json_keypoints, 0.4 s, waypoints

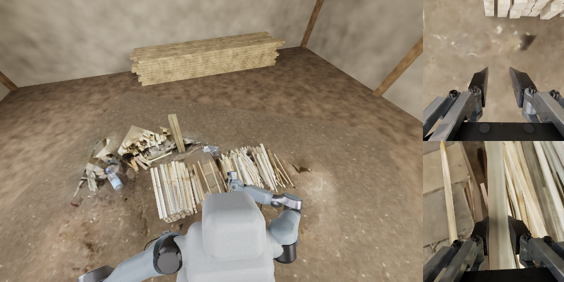R 553 -111 159, 58 8 -81, 3 -100 -8, 26. L 144 369 111, 40 13 -91, 29 -96 0, 29. Camera -67 44 1472, 63 -2 -78, -7 -100 -3
{"right": {"points": [482.7, -120.7, 256.2, 552.0, -87.9, 161.1, 553.3, -133.4, 157.3]}, "left": {"points": [95.9, 353.6, 219.4, 151.3, 345.3, 110.5, 137.3, 391.9, 110.7]}}

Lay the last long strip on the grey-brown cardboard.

{"right": {"points": [560.5, -3.7, 241.0, 626.4, 28.7, 145.5, 630.0, 9.1, 143.5]}, "left": {"points": [95.9, 353.7, 219.3, 151.5, 344.8, 110.4, 137.0, 392.7, 110.6]}}
